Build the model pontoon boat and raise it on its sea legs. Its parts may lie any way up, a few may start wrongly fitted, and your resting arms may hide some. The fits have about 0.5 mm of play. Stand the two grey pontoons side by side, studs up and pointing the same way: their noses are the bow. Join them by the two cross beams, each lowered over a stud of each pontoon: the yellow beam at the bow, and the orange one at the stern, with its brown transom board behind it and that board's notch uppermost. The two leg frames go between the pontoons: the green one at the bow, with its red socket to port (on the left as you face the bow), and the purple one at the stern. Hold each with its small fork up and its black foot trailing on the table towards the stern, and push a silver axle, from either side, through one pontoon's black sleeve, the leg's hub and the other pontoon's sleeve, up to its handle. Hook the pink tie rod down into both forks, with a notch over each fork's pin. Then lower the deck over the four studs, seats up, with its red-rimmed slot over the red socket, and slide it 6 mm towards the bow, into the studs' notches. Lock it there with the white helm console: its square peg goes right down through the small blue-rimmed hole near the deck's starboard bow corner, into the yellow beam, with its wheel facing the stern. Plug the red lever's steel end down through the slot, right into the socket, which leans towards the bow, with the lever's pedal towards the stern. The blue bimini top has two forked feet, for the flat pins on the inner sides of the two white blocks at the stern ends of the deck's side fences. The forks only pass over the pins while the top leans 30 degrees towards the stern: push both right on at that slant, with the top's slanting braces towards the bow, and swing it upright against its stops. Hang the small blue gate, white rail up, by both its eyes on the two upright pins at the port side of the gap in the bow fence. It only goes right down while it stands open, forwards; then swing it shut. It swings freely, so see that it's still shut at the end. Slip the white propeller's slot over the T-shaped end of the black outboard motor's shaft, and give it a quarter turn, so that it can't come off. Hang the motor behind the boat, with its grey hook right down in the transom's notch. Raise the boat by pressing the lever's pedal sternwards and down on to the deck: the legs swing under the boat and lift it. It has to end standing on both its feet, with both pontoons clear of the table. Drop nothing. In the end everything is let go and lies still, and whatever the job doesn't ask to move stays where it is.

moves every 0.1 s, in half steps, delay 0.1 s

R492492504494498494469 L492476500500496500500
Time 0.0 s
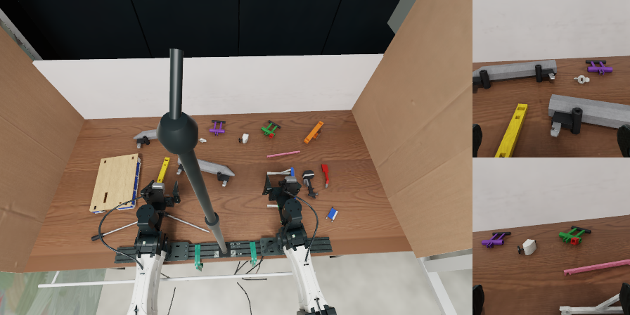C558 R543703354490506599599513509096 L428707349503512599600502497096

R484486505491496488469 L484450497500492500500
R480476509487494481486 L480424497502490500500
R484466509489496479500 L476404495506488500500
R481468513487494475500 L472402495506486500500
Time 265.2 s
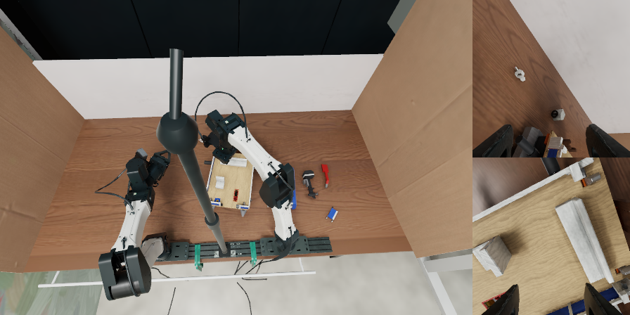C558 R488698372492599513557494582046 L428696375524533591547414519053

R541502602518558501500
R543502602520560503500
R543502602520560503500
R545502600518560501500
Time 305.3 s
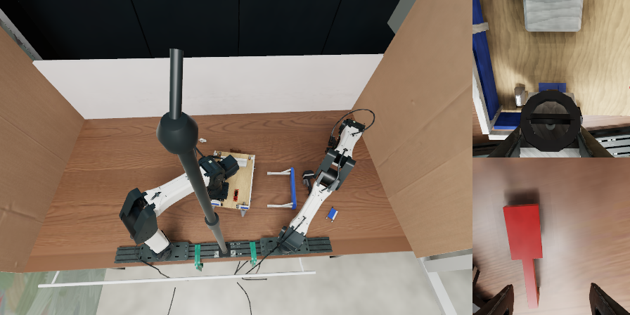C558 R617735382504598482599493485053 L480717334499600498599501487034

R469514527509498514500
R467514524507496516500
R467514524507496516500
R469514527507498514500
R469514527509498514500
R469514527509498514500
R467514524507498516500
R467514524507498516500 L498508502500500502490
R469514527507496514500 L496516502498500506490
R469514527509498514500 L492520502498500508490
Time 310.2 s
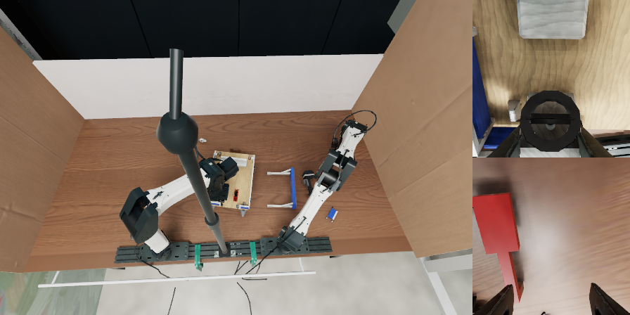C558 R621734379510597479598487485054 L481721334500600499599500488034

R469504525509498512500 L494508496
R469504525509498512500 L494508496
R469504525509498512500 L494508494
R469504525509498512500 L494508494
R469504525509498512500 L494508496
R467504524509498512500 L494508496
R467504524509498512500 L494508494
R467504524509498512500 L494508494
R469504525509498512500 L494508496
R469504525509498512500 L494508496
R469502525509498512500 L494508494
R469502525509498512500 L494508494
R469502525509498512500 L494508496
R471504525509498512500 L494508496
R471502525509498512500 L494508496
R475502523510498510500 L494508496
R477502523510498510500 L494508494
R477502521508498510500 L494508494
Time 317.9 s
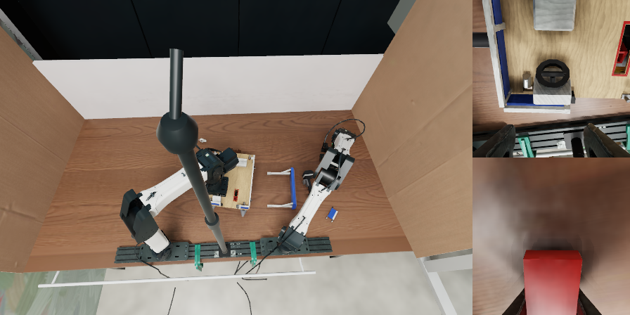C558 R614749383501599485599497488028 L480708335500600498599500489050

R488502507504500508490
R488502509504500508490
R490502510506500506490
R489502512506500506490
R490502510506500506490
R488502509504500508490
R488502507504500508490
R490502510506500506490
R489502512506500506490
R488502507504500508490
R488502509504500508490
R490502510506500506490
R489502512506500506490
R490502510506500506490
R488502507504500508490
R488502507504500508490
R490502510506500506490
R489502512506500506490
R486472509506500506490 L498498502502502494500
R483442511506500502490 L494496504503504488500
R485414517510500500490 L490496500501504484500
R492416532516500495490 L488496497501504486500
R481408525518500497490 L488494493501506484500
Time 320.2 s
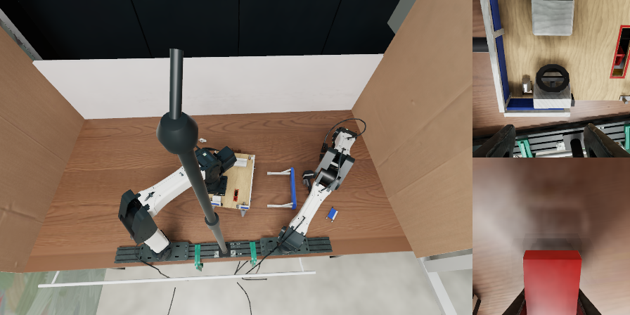C558 R612745381499598481599499488028 L480707336504600499599496488050

R462408508516500501490 L488496493503506482500
R450414502514500503490 L486496493503506480500
R442412501516498503490 L484492495503510476500
R438414501518498505490 L482492495503512472500
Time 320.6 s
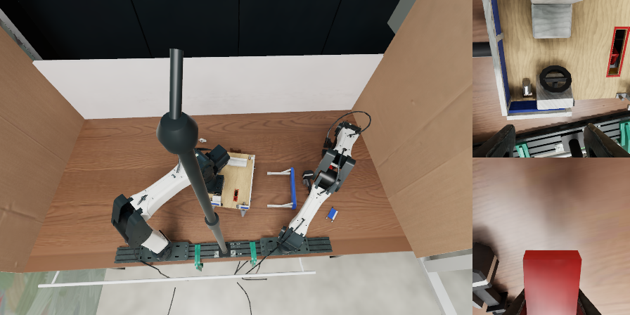C558 R610733379502599486599496487028 L479707336512599500598488486050

R438412501518498507490 L482492495503516470500
R442408501520500505490 L484490493506518468500
R446408503522500503490 L486490493506520466500
R450414504522500503490 L488490491506520466500
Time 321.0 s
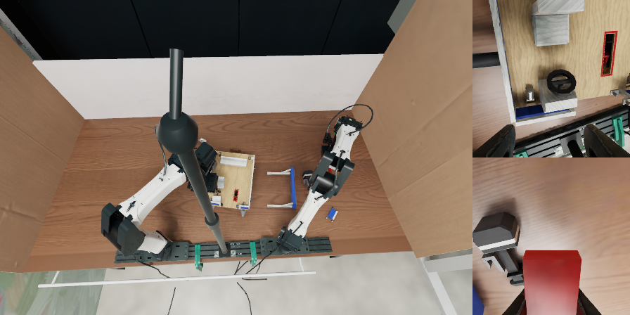C558 R605720377505599491599494488028 L475705338527596502595474482050

R442418501520500505490 L490492492504522468500
R434422501520498507490 L492492492503524470500
R428420501522498507490 L494492494505524470500
R422420498524498507490 L494490492506524468500
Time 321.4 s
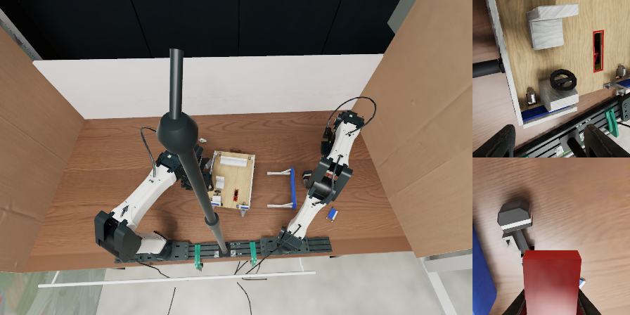C558 R600707375507600497599492487028 L472704339540592501589461475050

R418424494524498507490 L492488492508522466500
R416428494524498509490 L494488492508522464500
R406444489524498509490 L494486492508522462500
R401458485526500509490 L494486492508524460500
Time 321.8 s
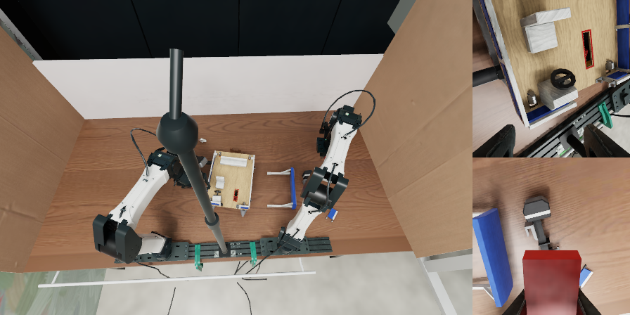C558 R590695371509599507599492487028 L469703341553585500581450468050

R399464487528500509490 L496486490508522460500
R397474485530500509490 L497486488508522460500
R397484483530500509490 L498488490508522460500
R395492479527500511490 L496490492508522460500
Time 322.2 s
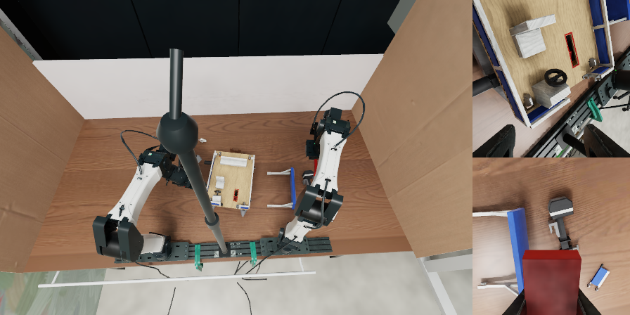C558 R577690367511597519599491488028 L467700342566575498569439461050

R395494479525500511490 L502494492505518470500
R397496479526500509490 L508496490505514480500
R397496479526502509490 L510496490503508486500
R431496485518504509490 L508498490500504490500
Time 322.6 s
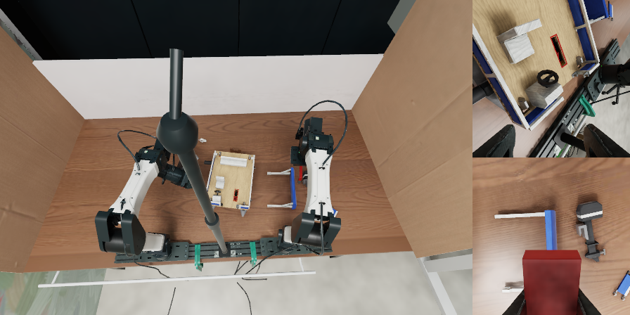C558 R562690363510594533599494489028 L466699342574567496559433455050

R435496483516506509490 L506500492498502492500
R427500484518504507490 L504502490498502492500
R409498478522502505490 L504502492498502492500
R439494483518504505490 L504502492498502494500
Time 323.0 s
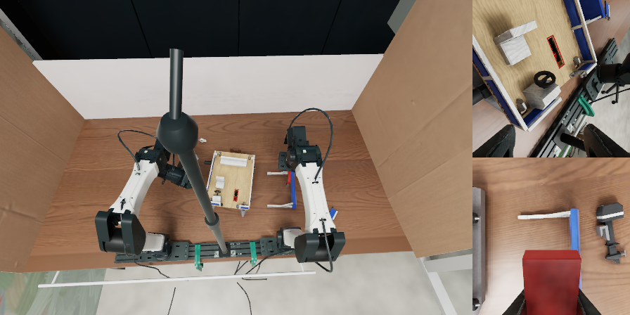C558 R550690359509590542599495490028 L466699342575566495557433453050

R443494483518508505490 L504504492496500494500
R433498483520506505490 L504504492496500494500
R415500476522504505490 L504504490496500494500
R445496483516508507490 L504504490496500494500
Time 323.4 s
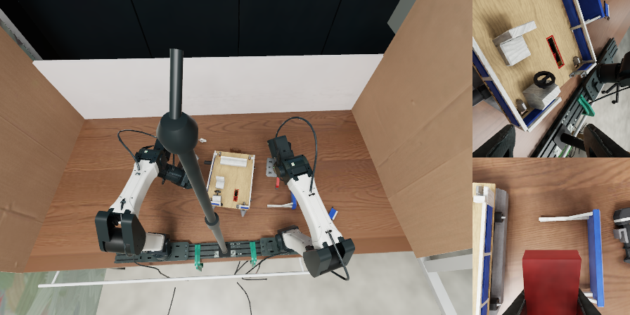C558 R539690355509586551600495491028 L466699342575566495557433453050

R449500484518510505490 L504504490496500494500
R437504481520508505490 L504504490496500494500
R419508474524506505490 L504504490494500494500
R449502486518510505490 L505504488494500494500
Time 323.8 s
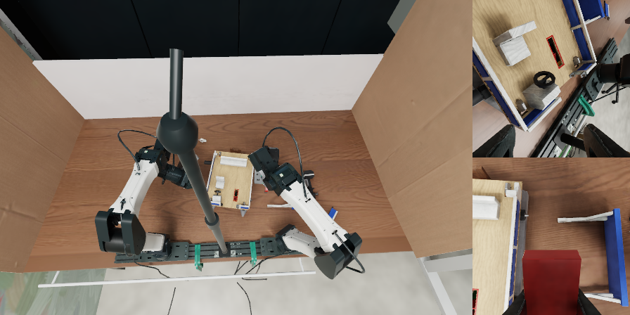C558 R528691351508581558600495492028 L466699342575566495557433453050

R451506488520512505490 L504504490496500494500
R439512485520510503490 L504504490496500494500
R421522476522508503490 L504504490496500494500
R447514487518510505490 L502504490496500494500
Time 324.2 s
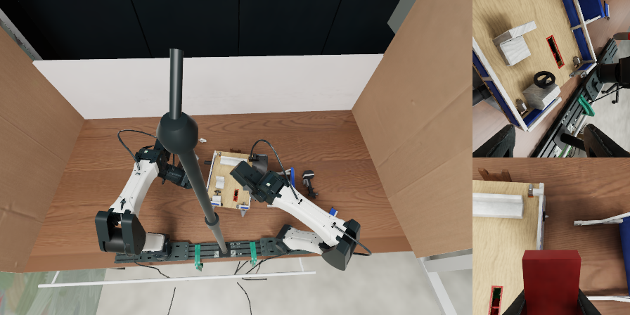C558 R518692347509575566600496492027 L466699342575566495557433453050

R449506488520510507490 L503504488494500494500
R443500485520508505490 L504504490496500494500
R435504481518506503490 L504504492496500494500
R445500483518506505490 L504504490496500494500
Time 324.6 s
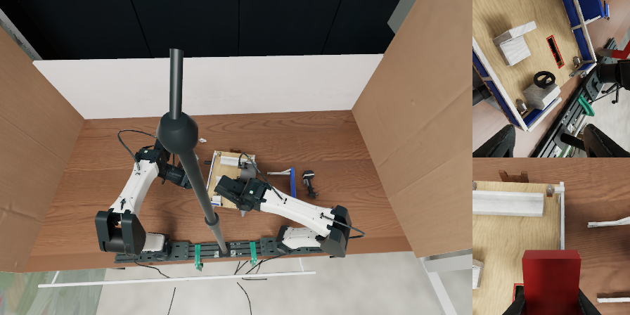C558 R510695344511569572599495490027 L466699342575566495557433453050

R456488492515506511490 L504504490496500494500
R464490498514504511490 L502504490496500494500
R470498503510502508490 L505504488494500494500
R470506503508500506490 L504504490496500494500
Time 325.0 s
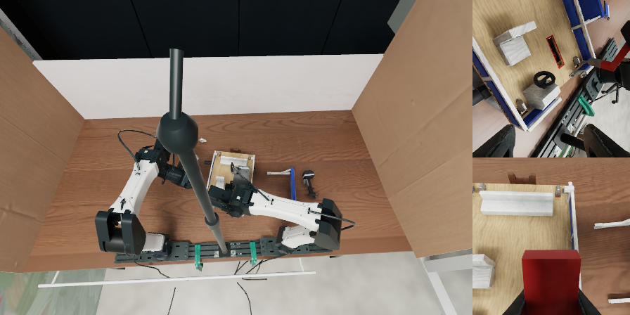C558 R505696343512564576599496487027 L466699342575566495557433453050

R474510501506500504490 L504502490496500494500
R476516499 L504504490496500494500
R478520497 L504504490496500494500
R480522497502498500490 L504504490496500494500
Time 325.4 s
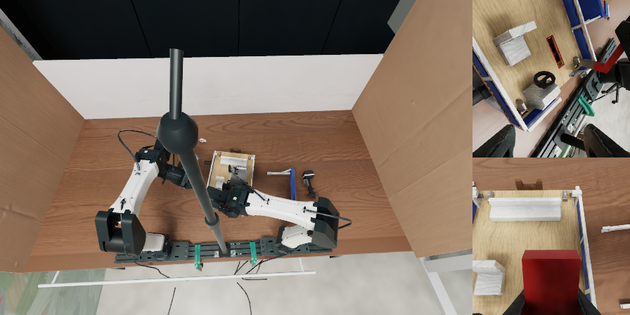C558 R502697344512561578599499486027 L466699342575566495557433453050

R482520495 L505504488494500494500
R484514493 L505504488494500494500
R486510493 L502500492496500494500
R488508493 L502500494
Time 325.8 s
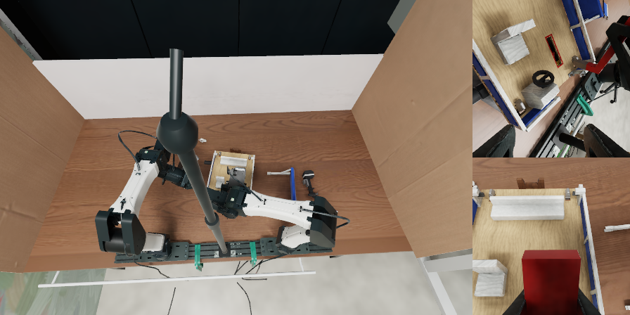C558 R501699344512560579599499486027 L466699341575566495556432453050

R488508493 L502502494
R488508493 L502502494
R488508493 L502502494
R488508493 L502502494
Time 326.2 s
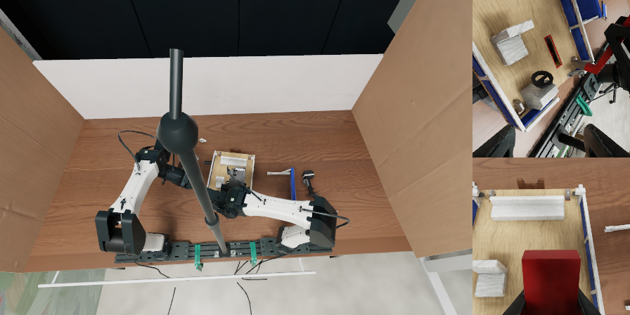C558 R501699344512560579599499486027 L466699341576565495556431453050

R490508496 L502502494
R494506498 L500502494
R498504498 L500502494
L500502496
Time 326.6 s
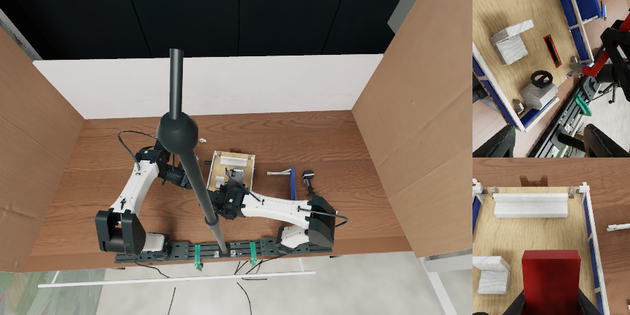C558 R500699344511560579599499487027 L466699341576565495556431454050

L502502496
L502502496
L502502496
L500502494
L500502494
hold
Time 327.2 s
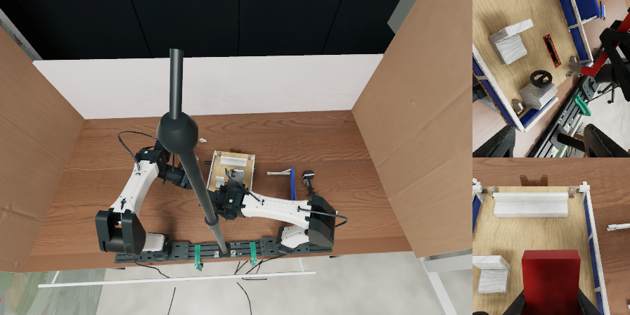C558 R500700344511560579599499487027 L466699341576564494555431454050

hold
hold
hold
hold
hold
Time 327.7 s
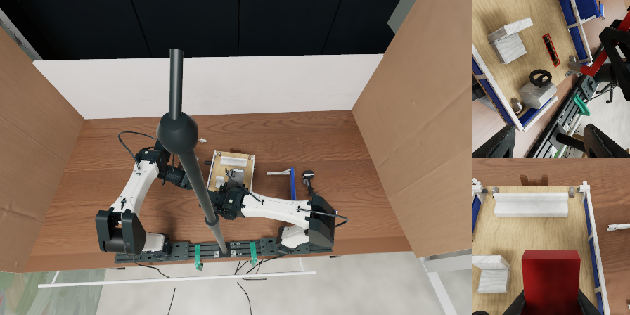C558 R500700344511560579599499487027 L466699341577564494555430454050

hold
R502512508500504498490
R505520514502506496490
R509526516502508494490
R513516515502508494490
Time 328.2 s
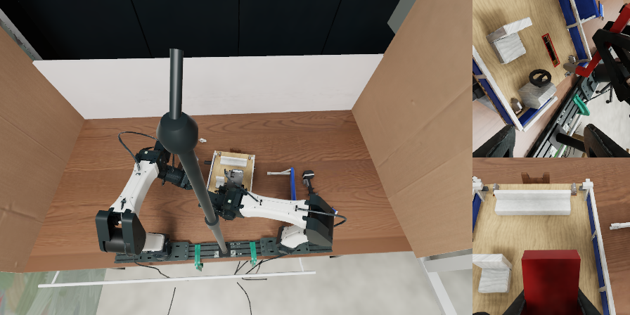C558 R499702344511560579599499487027 L466699341577564494555430454050

R511510517504508494490
R509510516506508494490
R509512516506510492490
R509512516506510490490
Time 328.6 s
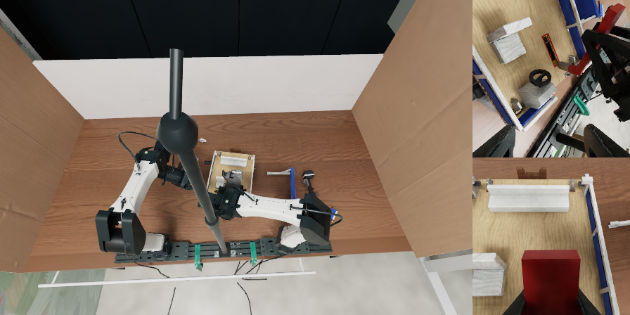C558 R499705345514560579599496485027 L466699341577564494555430454050

R509504516506508494490
R506498510504504496490
R504494504
R504494504
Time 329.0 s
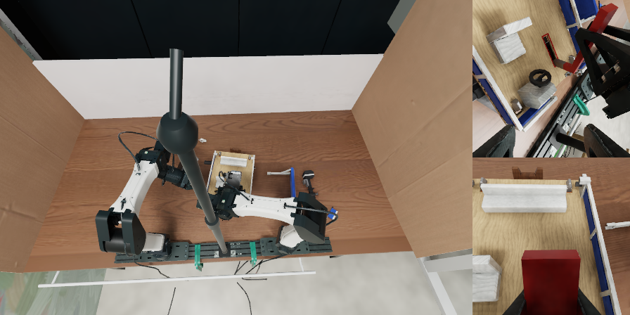C558 R499707346517558579598494483027 L466699341577564494555430454050

R504494504
R504494506
R504494506
R504494506
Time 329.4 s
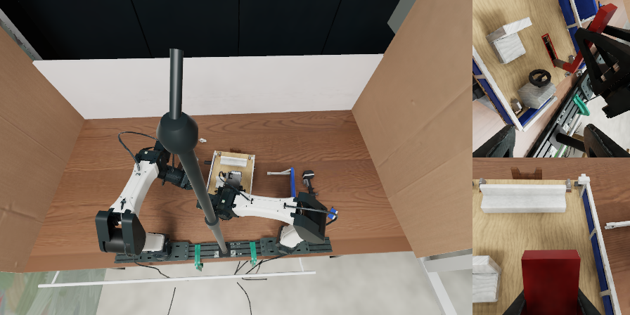C558 R499707346518558579598494482027 L466699341577564494555430454050

R504494506
R504494506
R502492504
R500492504
R498492504
R498492504
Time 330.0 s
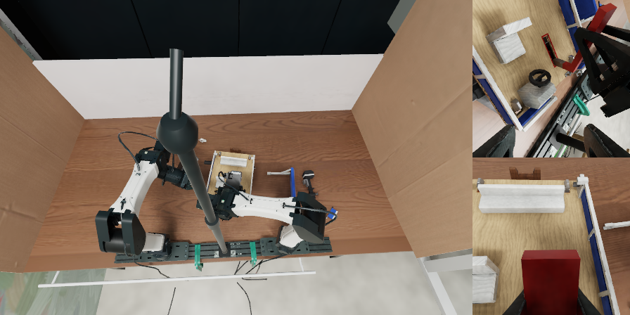C558 R499707346519558580598493482027 L466699341577564494555430454050

R498492504
R498492504
R498492504
R498492504
R498492504
R498492504
R500494502
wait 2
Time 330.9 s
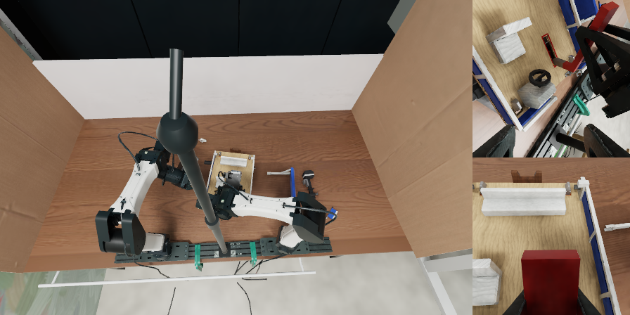C558 R499706346518557580598494482027 L466699341577564494555430454050

hold
R504506504496498504490
R506512506494496506490
R510518506492496506490
R510520498492496504490
R510524496492494504490
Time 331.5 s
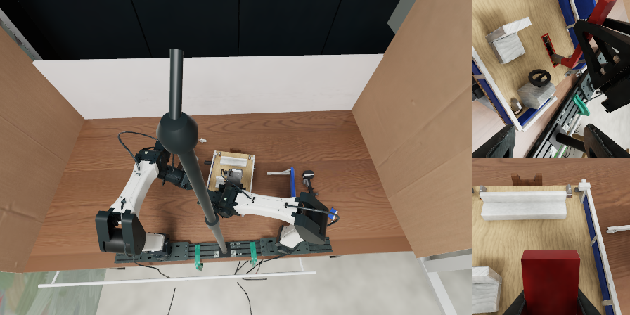C558 R499706348517558580598496482027 L466699341577564494555430454050

R508526498492494504490
R508528498490492506490
R504520496492494502490
R500514492496494500490
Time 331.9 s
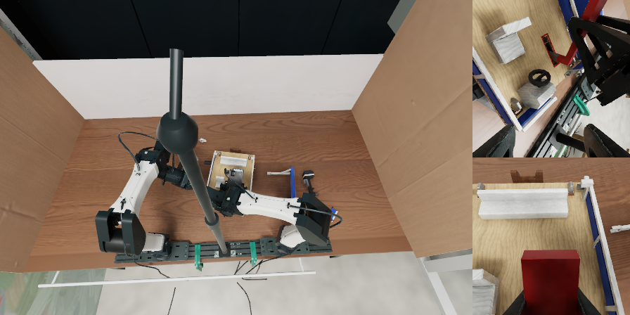C558 R500708349515559580599497483027 L466699341577564494555430454050

R500514490
R500514490
R502514492
R502514492
R502514492
R502514492
R502514492
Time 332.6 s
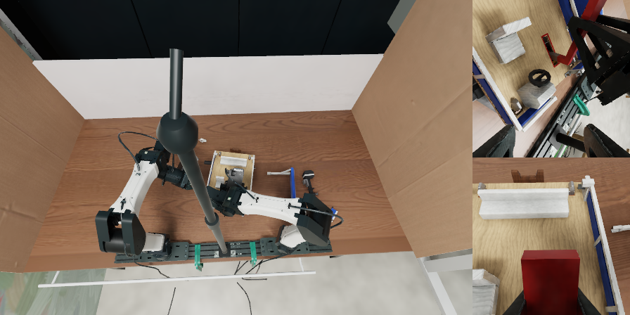C558 R500708349515559580599498484027 L466699341577564494555430454050

R502514492
R502514492
R502514492
R502514494494498498490
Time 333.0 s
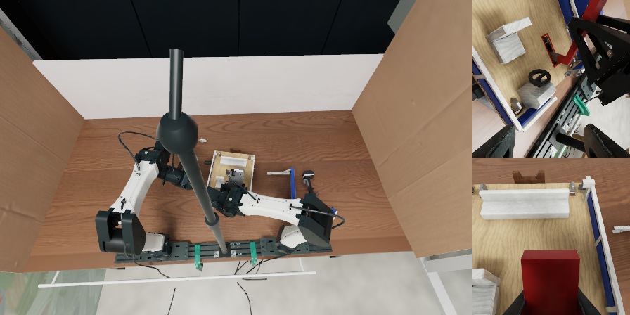C558 R500708349514558580599499484027 L466699341577564494555430454050

R502514494494500498490
R502514494494500498490
R492508490492498500490
R485504485490496502490
R485504485490496504490
R486506495492498502490
R492506504494498500490
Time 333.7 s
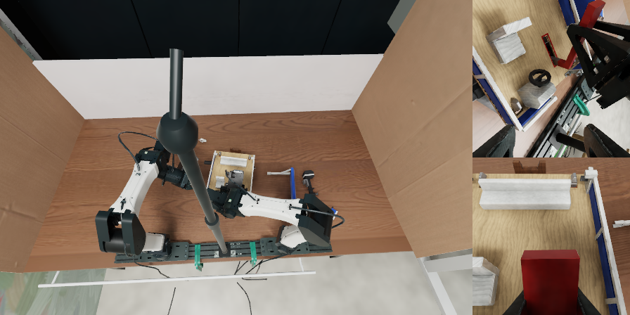C558 R500710347513561578599497486027 L466699341577564494555430454050

R494508506494498498490
R496514508492498496490
R498514506492500496490
R500506506496500498490
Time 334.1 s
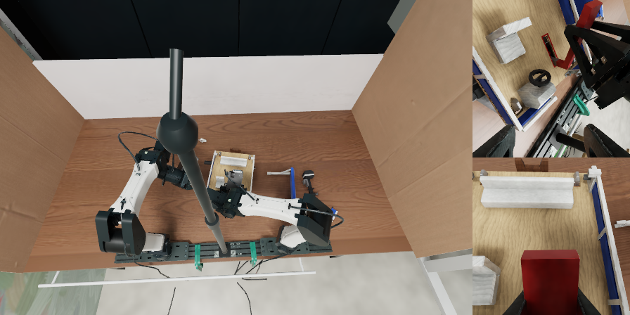C558 R499711348513561578599496487027 L466699341577564494555430454050

R498496504502502500490
R498496504
R498496504
R500496504
R500496504
R500496504
R500496504
R500496504
R500496504
R498496504
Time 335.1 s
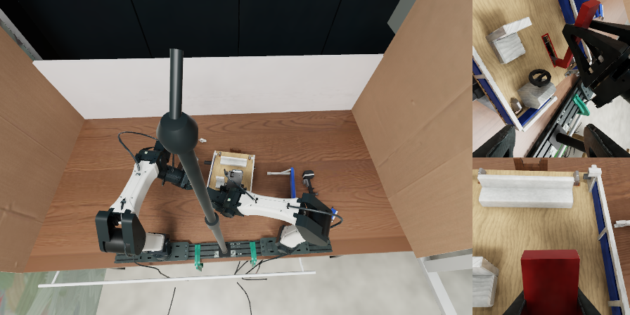C558 R500711348513561578599495487027 L466699341577564494555430454050

R498494502
R498494502
R498494502
R498494504
R498494504
R498494502
R498494502
R498494502
R498494502
R498494502
R498494504
R496494504
R498494502
R498494502
R498494502
R498494502
R500488502504502504490
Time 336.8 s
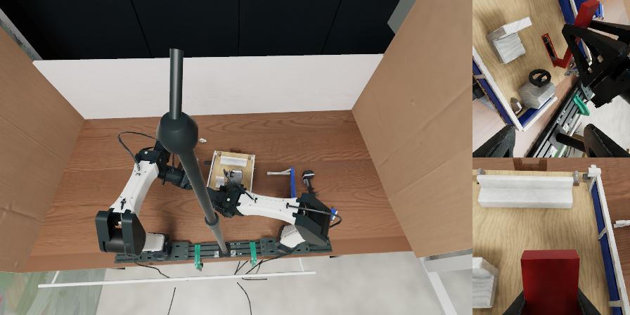C558 R500711348514561578599495486027 L466699341577564494555430454050

R504482504508504508490
R504488502506504506490
R502494502502502504490
R500496500
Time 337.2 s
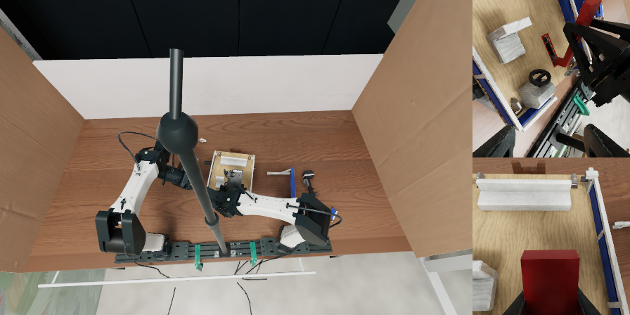C558 R500710349514560579599496485027 L466699341577564494555430454050

R500496500
R500496500
R500494500
R500496500
R500496500
R500496500
R500496500
R500496500
R500496500
R500496500
R500496500
R500496500
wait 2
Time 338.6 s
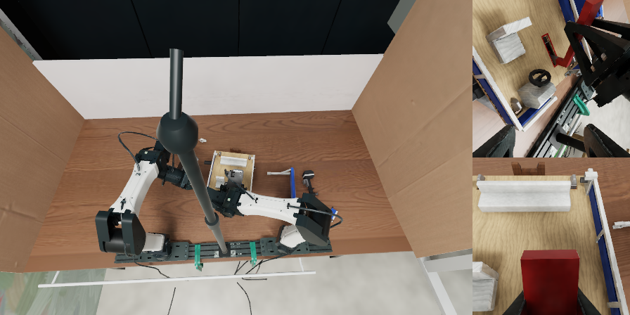C558 R500710349514560579599497485027 L466699341577564494555430454050

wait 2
R504508504502502498490
R508514506502506498490
R510516508502506498490
R508522506500502498490
R506528504496496500490
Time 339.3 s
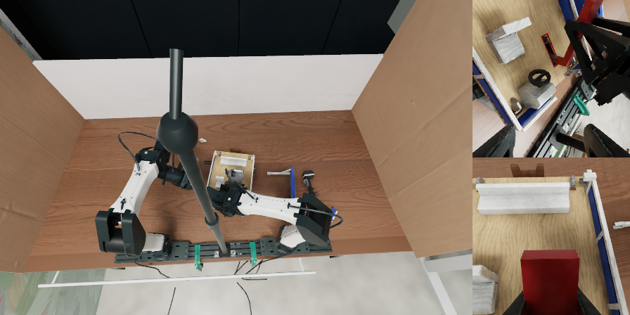C558 R500710349514560579599498484027 L466699341577564494555430454050

R508532504
R508530506
R508526504498496498490
R506522500
